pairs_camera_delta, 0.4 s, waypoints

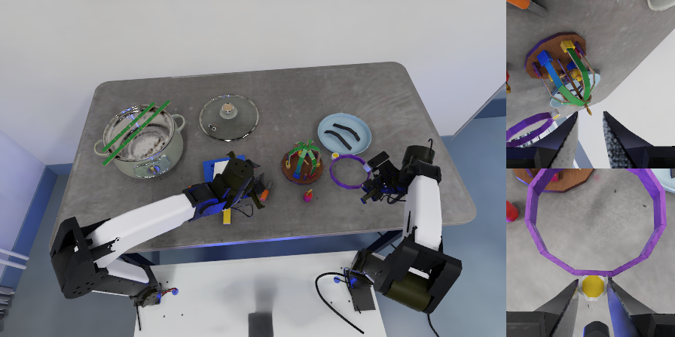R 343 54 854, -22 12 97, 83 -49 26, 21. L 18 7 799, 47 -30 83, -47 -88 -5, 20. Camera 891, -2 -50 -87

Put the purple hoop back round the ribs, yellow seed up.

R: position x=-113 y=-75 z=-47 rotation rx=+0.9 ry=+7.0 rz=+11.7 grip=-21 | L: position x=+0 y=+0 z=+0 grip=-1
